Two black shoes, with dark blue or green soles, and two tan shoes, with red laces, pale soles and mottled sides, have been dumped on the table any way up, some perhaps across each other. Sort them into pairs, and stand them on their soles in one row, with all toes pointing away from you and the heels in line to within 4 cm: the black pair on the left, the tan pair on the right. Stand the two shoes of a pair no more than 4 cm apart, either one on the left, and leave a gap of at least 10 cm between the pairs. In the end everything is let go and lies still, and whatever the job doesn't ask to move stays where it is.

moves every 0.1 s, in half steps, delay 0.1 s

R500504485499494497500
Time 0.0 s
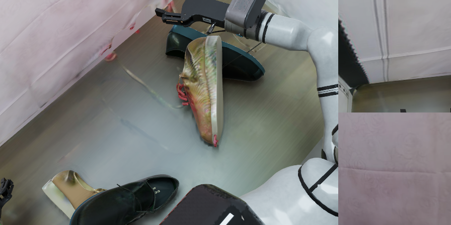C573 R496686364415527545547500588066e578678277 L404715267464580548579499561066e460676191

R503510469498488495500
R506516443496478489494
R508522424496470485494e563474511
R513528403495462482491e570468516
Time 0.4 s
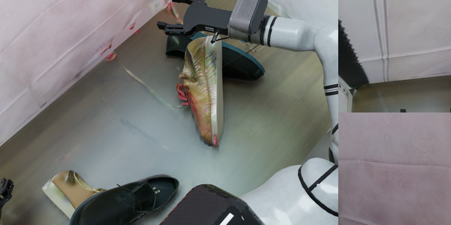C573 R496689353411533531533500594061e584675278 L404715267464580548579499561066e460676191

R522534392494458480494
R523534385494456480491
R522532383494454480493
R524532384491454481493
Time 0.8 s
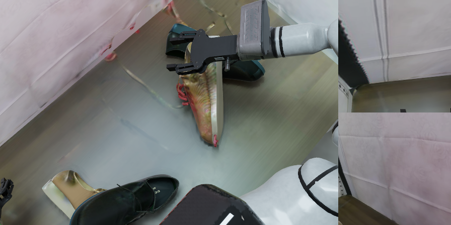C573 R500696329412547501503502600051e594670282 L404715267464580548579499561066e460676191

R524532384493454481500
R522532383492454483500
R522532383492454483500
R519534386492454483500
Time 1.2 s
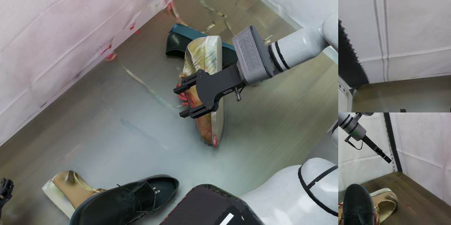C573 R505703305423556470471510595048e596667286 L404715267464580548579499561066e460676191

R518536387493456486500
R510542390494460489500
R499546394493464490500
R487542411494474493500
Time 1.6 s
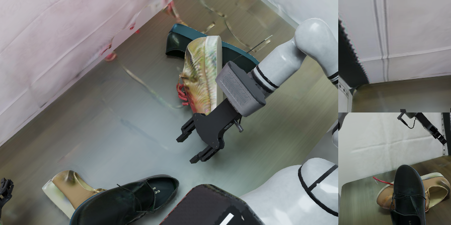C573 R507710284439561449448518584048e594668289 L404715267464580548579499561066e460676191

R481540430495484496500
R484530453498490499500
R487520470498494499500
R491510487
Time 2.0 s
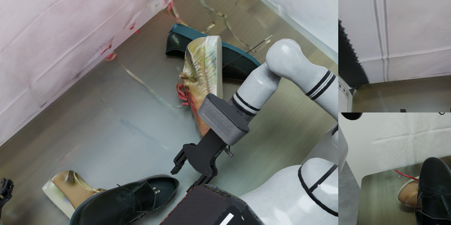C573 R505718271447561441439522576048e589671288 L404715267464580548579499561066e460676191

R495502496
hold
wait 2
R491514496
R484530491498500504500
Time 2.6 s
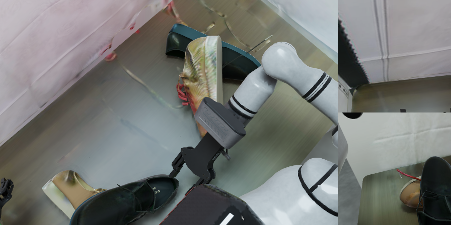C573 R504720270448561440439522576048e587673286 L404715267464580548579499561066e460676191

R476544480496502505500
R470554473494504504500
R468548468
R468538468e486508492
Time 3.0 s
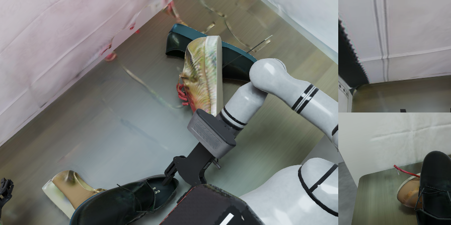C573 R499730265446558439439523576048e584675283 L404715267464580548579499561066e460676191

R466530467e489504500
R469530471
R474524475
R478520477
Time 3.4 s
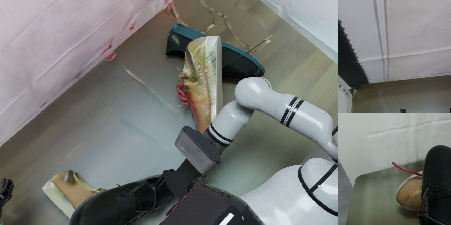C573 R493736259445558439439523576048e582676282 L404715267464580548579499561066e460676191

R483512484e499498513
R490508489e505494522
R497506501502500501460
R501504503500500500460
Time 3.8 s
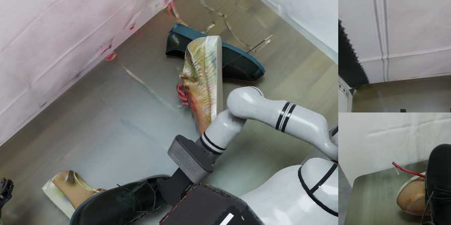C573 R490738257445558439439522576035e581676283 L404715267464580548579499561066e460676191

R500500500500500500465
R502500501500500500485
R503500499500498500488
R503500499500498500488
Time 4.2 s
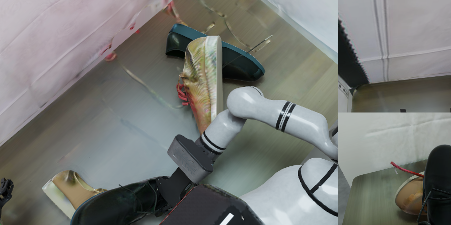C573 R490738257445557439439522576013e581676283 L404715267464580548579499561066e460676191

R503500499500500500488
R503486499
R501470498
R501448498
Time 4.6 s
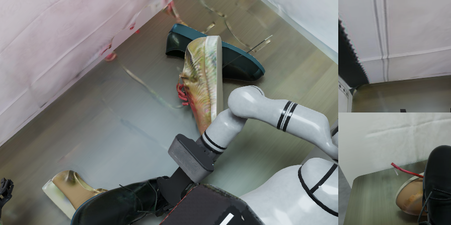C573 R491735257445558440440523576011e582675284 L404715267464580548579499561066e460676191

R498432499e519486526
R497428501501498503491e518486532
R497428503501498503492
R497444503501500503492
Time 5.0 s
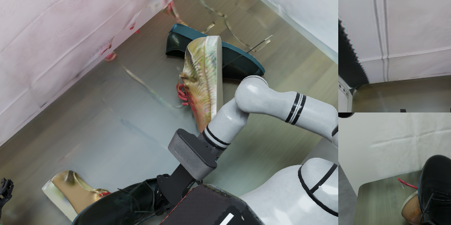C573 R491723257446558439439523576009e585674287 L404715267464580548579499561066e460676191

R496460500
R496478500
R496488500
R495494502
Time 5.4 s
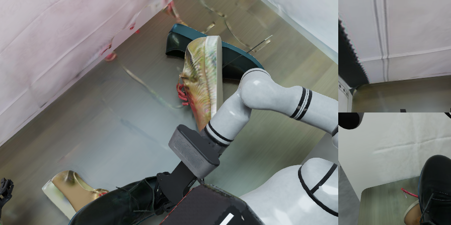C573 R491718257446558439439523576009e586673289 L404715267464580548579499561066e460676191

R493494501
R493494501
R493492501
R496494500
R496496498
hold
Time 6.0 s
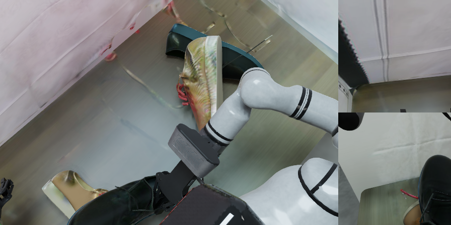C573 R491717257445558440439522576009e586673289 L404715267464580548579499561066e460676191

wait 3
R492496512501508494492
R485494524501518487492
R470492548505532478492
R461490562506544472492
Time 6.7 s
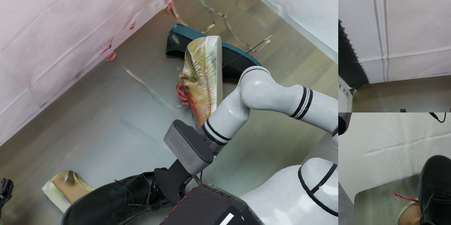C573 R488716261444564447454529584009e583673290 L404715267464580548579499561066e460676191

R455488572509550471492
R456490574508554468492
R454496574509556471492
R456502568510556472492e405502532
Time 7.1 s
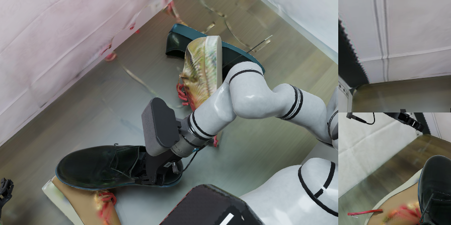C573 R479715277444579473500532595009e570675293 L404715267464580548579499561066e460676191

R463516558510556472492e402496528
R466524557515556472492
R471548550514556473492
R472566538514552478492e430498480
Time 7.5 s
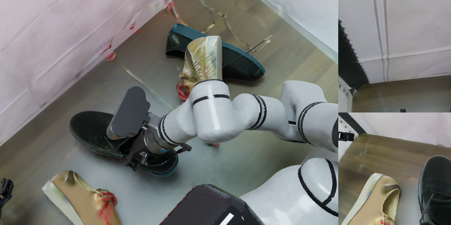C573 R473721288457590501545521587009e554676295 L404715267464580548579499561066e460676191

R487574525509534484492e471496496
R490566517509514495492
R496556514504506500492
R502548510e513494521
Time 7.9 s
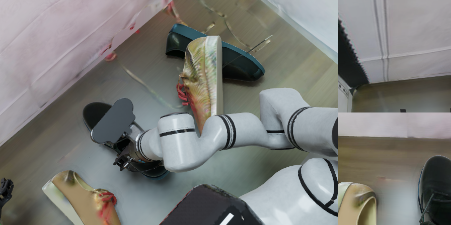C573 R471735289464593510560515579009e549676293 L404715267464580548579499561066e460676191

R503542508e508490530
R507540508
R509534504
R513532501e506494516
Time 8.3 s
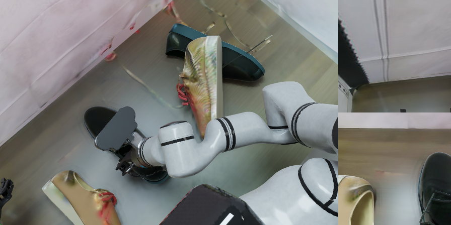C573 R471743288463593510559515579009e551675296 L404715267464580548579499561066e460676191

R511522505e497488527
R508516512
R504508515
R502504514e495494511
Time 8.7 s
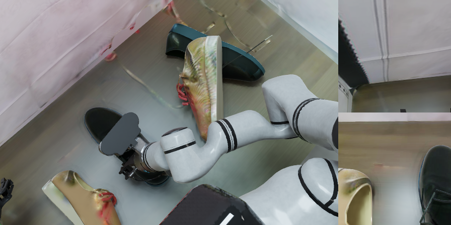C573 R472746287464593510560515579009e552674298 L404715267464580548579499561066e460676191

R502502514e495494511
R502502514
R503500512
R503500512
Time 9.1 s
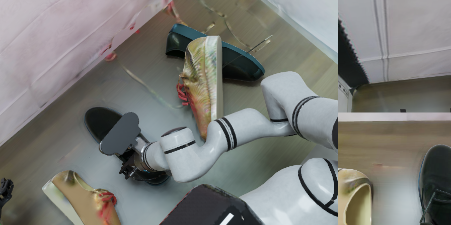C573 R472746287464593510560515579009e551674299 L404715267464580548579499561066e460676191

R501500512
R498500505
hold
hold
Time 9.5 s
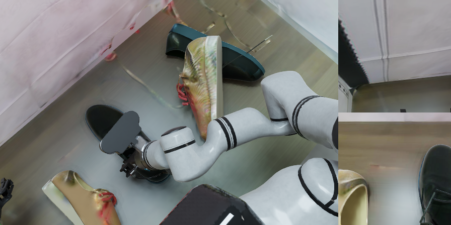C573 R473746288464593511560514579009e551674299 L404715267464580548579499561066e460676191

hold
hold
R500498500500502500518
R500498500500502500518
R501498498500500500514e487484525
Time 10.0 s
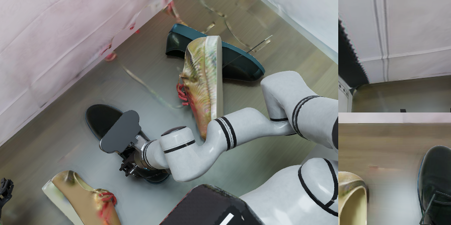C573 R472746289464593512561514578023e551673300 L404715267464580548579499561066e460676191

R503500497e484478535
R508488501
R513476499
R524456495e493480530
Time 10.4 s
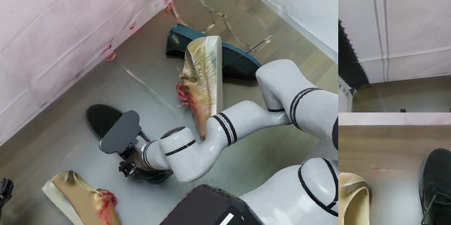C573 R473744288463592511560514579025e549671304 L404715267464580548579499561066e460676191

R530440496e490474537
R550430516496514489512
R566428534489532480512
R579438553484548471521
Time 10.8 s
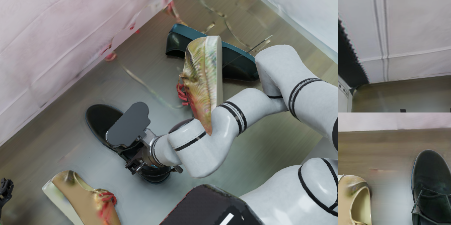C573 R482729290471595511570514570035e547666310 L404715267464580548579499561066e460676191

R588450559479558464515
R595458567479566460522
R596460565479568460515
R596472559480566462511e509456548
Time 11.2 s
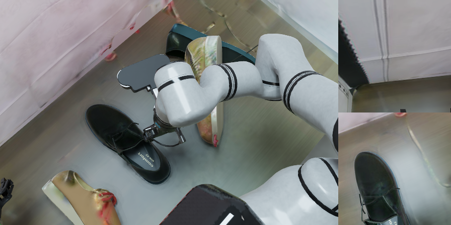C573 R499719303499600502596500528061e544662314 L404715267464580548579499561066e460676191

R597482557480566462500e525454553
R582504548483552468500
R570524529487540475500
R550530511491526485500
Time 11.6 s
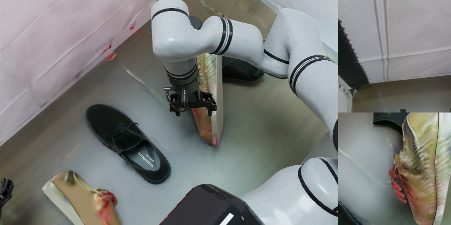C573 R515720312519597486597479491065e548656321 L404715267464580548579499561066e460676191

R532526506495516491500e529486518
R517514501498508495500e518482519
R509502504
R504500500
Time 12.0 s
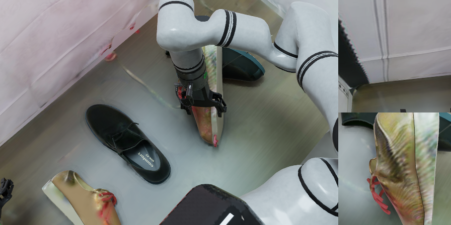C573 R519723313522596483596476485065e551655322 L404715267464580548579499561066e460676191

hold
R504500500
R504500500
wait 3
R502512486
R502522470
R500540456
R500550452499498502500e514516489
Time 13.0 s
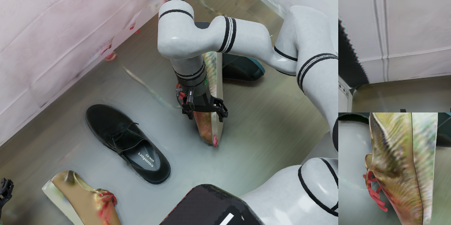C573 R520727308523596483595475484065e552657321 L404715267464580548579499561066e460676191

R504556462e519512491
R507554479
R512554488
R510554487
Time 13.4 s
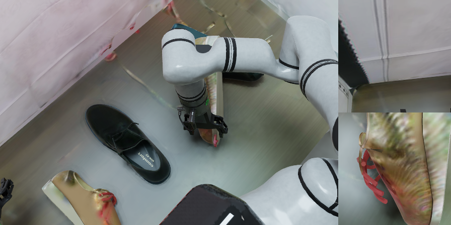C573 R521738303522596483596475485065e555660318 L404715267464580548579499561066e460676191

R508548501
R505540513
R500524524
R497512525
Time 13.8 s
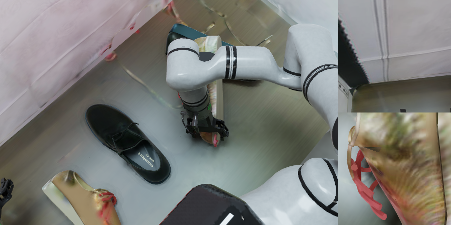C573 R523746304522596483596475485065e557662316 L404715267464580548579499561066e460676191

R496504523
R496502514
R497500507501500503477
R496500505501500503477
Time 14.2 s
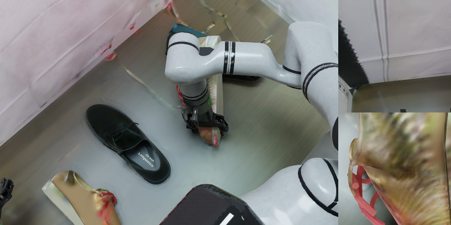C573 R523747308522596483596475485061e556662317 L404715267464580548579499561066e460676191

R498500504500500500485
R498500504500500500491
R498500504502500501491
R499500502502500501491
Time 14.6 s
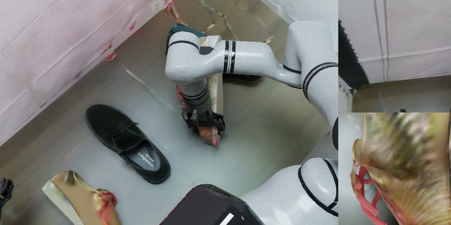C573 R523747308522596482596476485052e557661317 L404715267464580548579499561066e460676191

R506488501493496510490
R512474499485490519490
R525476498487484534492
R532482497492478547493
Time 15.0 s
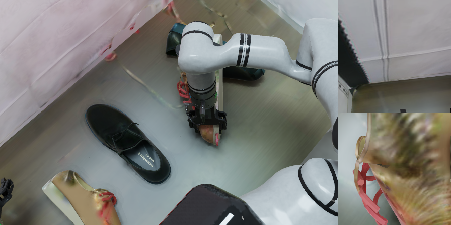C573 R523743308512597478599487493050e566660317 L404715267464580548579499561066e460676191

R543488497495478550493
R545490498497480551490
R545496498496482553490
R545498498496482553490
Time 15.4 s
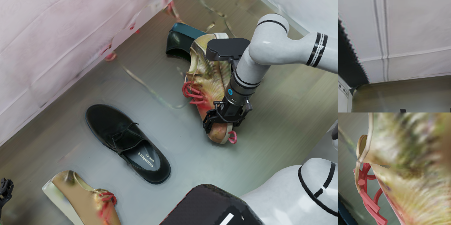C573 R530741307475593473594530516050e595656306 L404715267464580548579499561066e460676191

R544504500497482551490
R539506500498484549490
R529506500495490541490
R521506498494492532490
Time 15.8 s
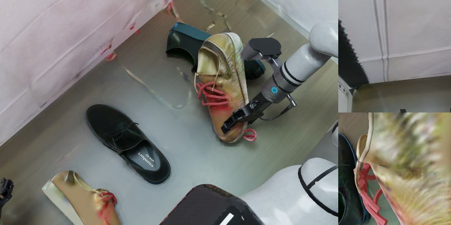C573 R538742308449579466574560531050e606654295 L404715267464580548579499561066e460676191

R509504495497496516517
R499500497497502503517
R495498498499502502512
R496498498
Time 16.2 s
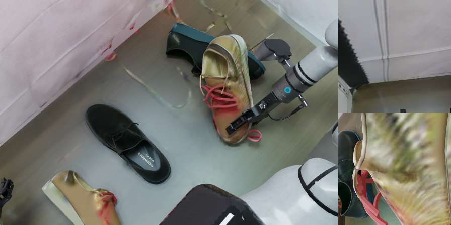C573 R540742307445575464569565531064e606655294 L404715267464580548579499561066e460676191

R496498498
R494496499
R494498499
R506486505
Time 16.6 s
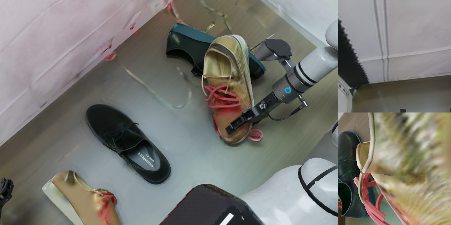C573 R540742307444575464569566531064e606655294 L404715267464580548579499561066e460676191

R517472512
R532460521
R542452523
R537460519
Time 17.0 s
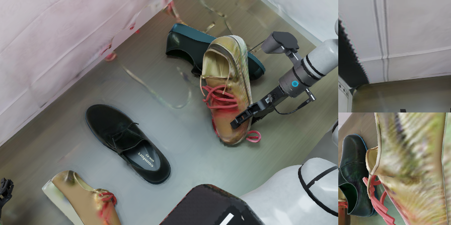C573 R543736310443574464568566530065e608652295 L404715267464580548579499561066e460676191

R530470516
R516486507
R509496504
R505500498
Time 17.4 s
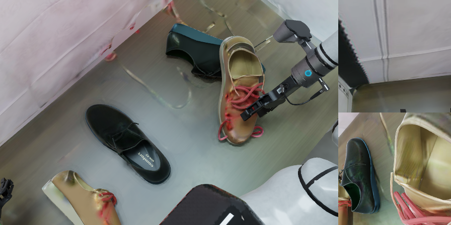C573 R547731313444575465568566531065e610649296 L404715267464580548579499561066e460676191

R504500500
hold
hold
hold
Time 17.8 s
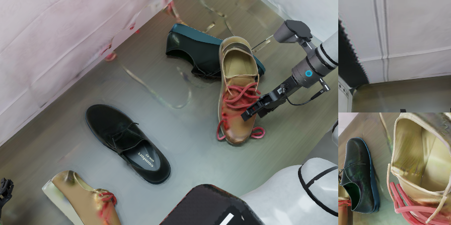C573 R548731313444575465569566530065e610648296 L404715267464580548579499561066e460676191

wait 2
R511488505
R521476512
R535454524500498500500
R544438529
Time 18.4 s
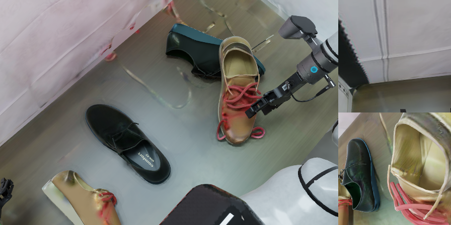C573 R552726315444574464568566530065e611645298 L404715267464580548579499561066e460676191

R527430532518462504494
R510430526532428506494
R492438532536414512490
R491452531535408516493
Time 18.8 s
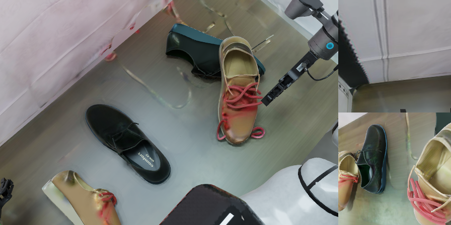C573 R555712320456579457543561567058e608638307 L404715267464580548579499561066e460676191

R485458533534408517495
R484458535531408518500
R487460538531406518500
R486460540529406519500
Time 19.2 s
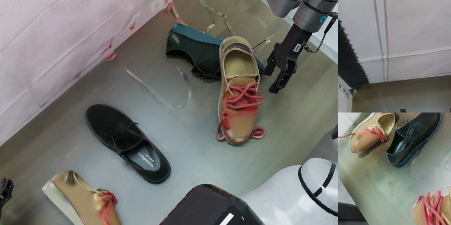C573 R553704327477585453479543588053e598633320 L404715267464580548579499561066e460676191

R485460544529408519500
R484460545527408519500
R484462545527406519500e454452534
R483464547525406518500e460450526
